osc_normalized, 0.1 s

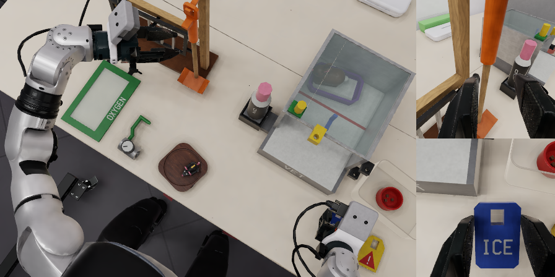R 305 -245 63, 66 4 -75, 7 -100 1, 43. L 390 190 218, 63 -75 -23, -74 -66 11, 32. Camera 145 -36 849, 20 12 -97, 52 -85 0

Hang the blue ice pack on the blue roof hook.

[-0.007, 0.017, 0.014, 0.001, -0.110, -0.009, 1.00, 0.000, 0.000, 0.000, 0.000, 0.000, 0.000, 0.19]
